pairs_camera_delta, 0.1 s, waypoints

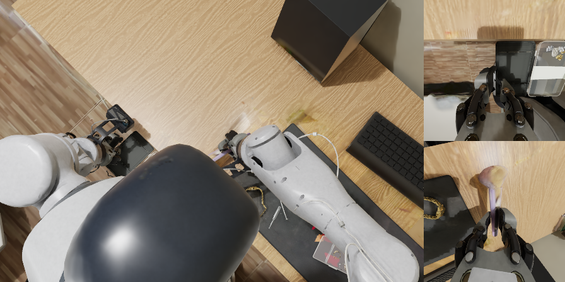R 45 18 1219, -32 -2 95, -52 -83 -19, 18. L -253 17 1294, 26 -10 96, 71 69 -12, 1. Camera 1275, 0 -17 -99

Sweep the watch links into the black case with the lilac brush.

R: position x=+9 y=-13 z=+9 rotation rx=-3.9 ry=+0.1 rz=+1.1 grip=-18 | L: position x=-9 y=-1 z=-5 rotation rx=-0.3 ry=-0.5 rz=-0.3 grip=-1
